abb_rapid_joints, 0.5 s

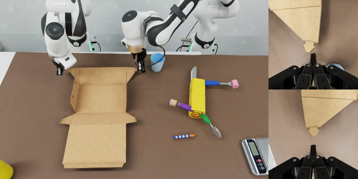R joints -6 -19 9 -154 -11 121 -86, 326 -428 58, -24 -24 -94, 96 8 -27, 0. L joints -1 14 -60 -125 24 121 22, 306 9 40, 1 20 -98, -100 8 0, 0. Camera 1064 -33 896, -59 -1 -81, -1 100 0
T_ROB_R: MoveAbsJ [-5.5,-19.2,9.0,-153.9,-11.0,120.8,-85.5], vmax, fine, tool0;
T_ROB_R: g_MoveTo 0.3;
T_ROB_L: MoveAbsJ [-1.0,14.1,-60.5,-125.3,24.0,121.0,21.8], vmax, fine, tool0;
T_ROB_L: g_MoveTo 0.0;

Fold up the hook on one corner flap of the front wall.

T_ROB_R: MoveAbsJ [-4.5,-19.4,8.9,-155.9,-8.4,123.2,-85.2], vmax, fine, tool0;
T_ROB_R: g_MoveTo 0.0;
T_ROB_L: MoveAbsJ [-3.6,16.2,-59.1,-122.5,24.6,120.6,20.2], vmax, fine, tool0;
